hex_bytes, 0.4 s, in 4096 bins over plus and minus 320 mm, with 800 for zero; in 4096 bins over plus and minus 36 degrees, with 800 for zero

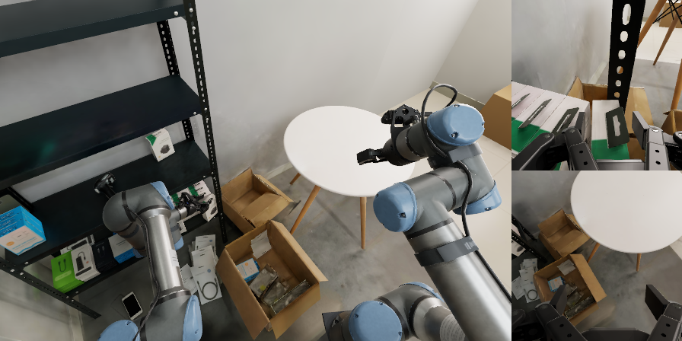R 347 552 515, -2 86 52, 100 0 5, 88. L -288 1201 831, 55 43 72, 79 0 -61, 55. Camera 1759, -1 75 66, 100 1 0

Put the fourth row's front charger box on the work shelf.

8008008008008008000007AB80085A8008008005FC
